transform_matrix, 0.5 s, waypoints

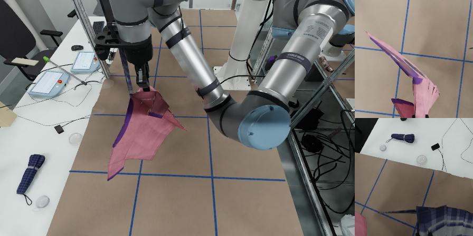R 669 268 600, 27 30 -91, 32 -92 -21, 12. L 497 700 587, 0 0 -100, 10 -99 0, 12. Camera 379 1116 1001, 3 -58 -81, -100 -3 -1
right matrix: 0.907 0.322 0.272 0.669 0.237 -0.923 0.303 0.268 0.349 -0.210 -0.913 0.600; gripper: 0.012
left matrix: 0.995 0.100 0.003 0.497 0.100 -0.995 -0.001 0.700 0.002 0.001 -1.000 0.587; gripper: 0.012

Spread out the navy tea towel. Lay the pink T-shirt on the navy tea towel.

right matrix: 0.638 0.741 0.210 0.667 0.683 -0.670 0.290 0.264 0.356 -0.041 -0.934 0.586; gripper: 0.000
left matrix: 0.995 0.100 0.002 0.497 0.100 -0.995 -0.001 0.700 0.002 0.001 -1.000 0.588; gripper: 0.000
